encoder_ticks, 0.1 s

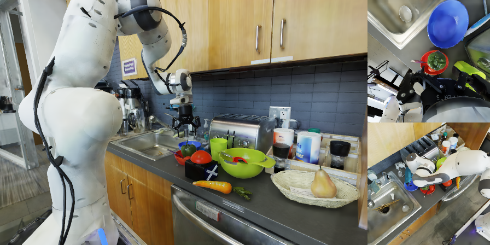R joints 15 23 3 -108 -8 122 153, 568 167 128, -11 -13 -99, 76 -65 0, 87. Camera -118 -438 382, 73 66 -19, 67 -74 -4
2224,2304,2082,818,1955,3439,3790,87

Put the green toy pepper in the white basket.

2221,2313,2080,815,1959,3453,3793,87
